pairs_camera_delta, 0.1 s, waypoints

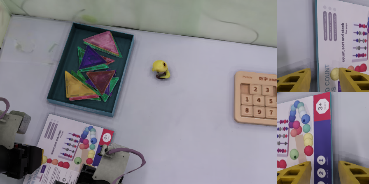R -89 181 776, -14 -23 96, 92 34 21, 33. L -242 137 787, 41 1 91, 90 11 -41, 34. Camera 817, 0 -35 -94

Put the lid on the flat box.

R: position x=-1 y=+2 z=+7 rotation rx=+0.0 ry=-0.2 rz=+0.1 grip=+1 | L: position x=+2 y=+4 z=+7 rotation rx=-0.8 ry=+0.1 rz=-0.4 grip=-1
